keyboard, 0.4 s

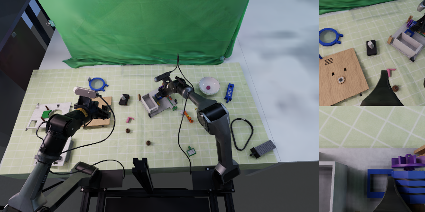R 31 890 602, -27 86 43, 85 1 53, 40. L -229 650 366, 25 70 67, 95 -3 -31, 49. Camera 934, 0 87 49, 100 0 0

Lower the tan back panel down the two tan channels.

R> a1 s2 x12 L> x1
